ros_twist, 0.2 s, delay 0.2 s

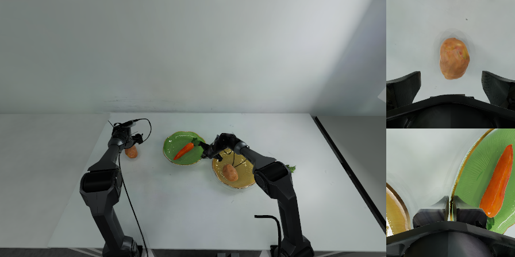R 445 -4 40, 19 45 -87, 39 78 49, 6. L 464 387 106, 37 19 -91, -51 86 -3, 91. Camera -89 42 851, 67 1 -74, 1 -100 -1

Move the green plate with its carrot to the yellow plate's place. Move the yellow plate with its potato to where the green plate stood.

right_twist: {linear: {x: 0.001, y: -0.002, z: 0.003}, angular: {x: 0.00, y: -0.01, z: 0.02}}
right_gripper: {position: 0.024}
left_twist: {linear: {x: 0.002, y: -0.002, z: -0.004}, angular: {x: -0.02, y: -0.01, z: 0.00}}
left_gripper: {position: 0.092}
